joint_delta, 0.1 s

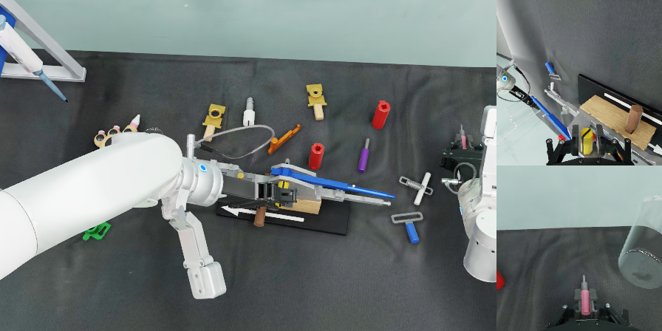R joints 52 37 -82 -65 80 0 -30, 665 -276 46, 89 -6 -45, -4 -100 5, 10. L joints -87 37 115 -77 29 -32 -3, 505 29 111, 18 -70 -69, 9 71 -69, 21. Camera 141 45 955, 45 4 -89, 8 -100 0

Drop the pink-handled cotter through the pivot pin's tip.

R514524471460441503513490 L493511500492499495498508
